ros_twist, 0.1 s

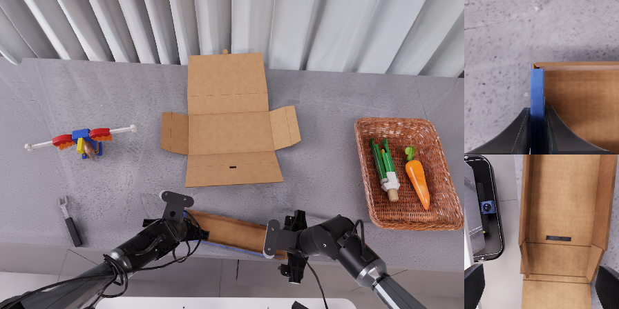R 184 -136 50, 9 28 -96, 99 -16 5, 85. L 249 123 24, 40 -4 -91, -19 -98 -4, 8. Camera -3 -10 854, 49 0 -87, 1 -100 0

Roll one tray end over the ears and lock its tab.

right_twist: {linear: {x: -0.003, y: -0.003, z: -0.002}, angular: {x: 0.00, y: 0.00, z: 0.00}}
right_gripper: {position: 0.085}
left_twist: {linear: {x: 0.000, y: 0.000, z: 0.000}, angular: {x: 0.00, y: 0.00, z: 0.00}}
left_gripper: {position: 0.000}
